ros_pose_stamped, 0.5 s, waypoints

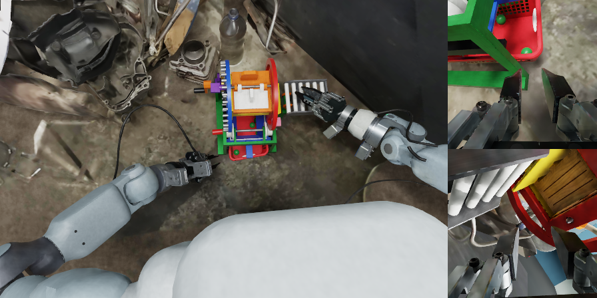R 454 -199 259, 65 72 -24, -56 67 49, 34. L 314 51 96, 28 -68 -68, -95 -9 -31, 20. Camera 104 48 1194, 22 -2 -98, -9 -100 0
right_pose: {position: {x: 0.4537, y: -0.1991, z: 0.2589}, orientation: {x: -0.121, y: 0.780, z: 0.386, w: 0.478}}
right_gripper: {position: 0.0341}
left_pose: {position: {x: 0.3136, y: 0.0510, z: 0.0955}, orientation: {x: 0.637, y: -0.658, z: 0.374, w: 0.146}}
left_gripper: {position: 0.0197}

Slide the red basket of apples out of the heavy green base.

right_pose: {position: {x: 0.4536, y: -0.1991, z: 0.2587}, orientation: {x: -0.121, y: 0.780, z: 0.387, w: 0.478}}
right_gripper: {position: 0.0350}
left_pose: {position: {x: 0.3089, y: 0.0301, z: 0.0921}, orientation: {x: 0.647, y: -0.650, z: 0.359, w: 0.174}}
left_gripper: {position: 0.0184}
